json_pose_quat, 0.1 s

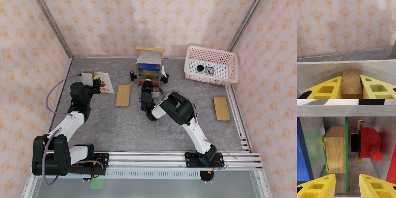R 444 -6 103, 100 -9 0, 0 0 -100, 27. L 386 281 230, 98 -13 -15, -13 -99 0, 18. Camera -165 -1 939, 50 -1 -86, 0 -100 1
{"right": {"position": [0.444, -0.006, 0.103], "rotation": [0.479, -0.476, 0.522, -0.521], "gripper": 0.027}, "left": {"position": [0.386, 0.281, 0.230], "rotation": [0.043, 0.758, -0.049, 0.649], "gripper": 0.018}}

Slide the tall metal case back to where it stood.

{"right": {"position": [0.470, -0.006, 0.103], "rotation": [0.478, -0.484, 0.519, -0.518], "gripper": 0.026}, "left": {"position": [0.385, 0.281, 0.230], "gripper": 0.000}}
